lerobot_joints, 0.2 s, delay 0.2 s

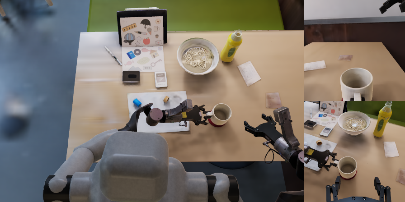R joints -52 30 78 -127 32 46 68, 262 -431 260, 75 31 -58, 38 -92 0, 71. L joints -30 0 64 -69 -21 6 -25, 348 -291 72, 12 -96 -23, -99 -12 0, 15. Camera -49 -28 1262, 36 -1 -93, 0 -100 1
{"right_j1.pos": -51.7, "right_j2.pos": 30.3, "right_j3.pos": 78.4, "right_j4.pos": -127.3, "right_j5.pos": 31.6, "right_j6.pos": 46.2, "right_j7.pos": 67.9, "right_grip.pos": 100, "left_j1.pos": -29.6, "left_j2.pos": 0.1, "left_j3.pos": 64.4, "left_j4.pos": -69.2, "left_j5.pos": -21.3, "left_j6.pos": 6.1, "left_j7.pos": -24.6, "left_grip.pos": 22}

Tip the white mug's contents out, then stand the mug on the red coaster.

{"right_j1.pos": -51.7, "right_j2.pos": 30.3, "right_j3.pos": 78.4, "right_j4.pos": -127.3, "right_j5.pos": 31.6, "right_j6.pos": 46.2, "right_j7.pos": 67.9, "right_grip.pos": 100, "left_j1.pos": -29.6, "left_j2.pos": 0.1, "left_j3.pos": 64.5, "left_j4.pos": -69.2, "left_j5.pos": -21.4, "left_j6.pos": 5.5, "left_j7.pos": -24.7, "left_grip.pos": 0}
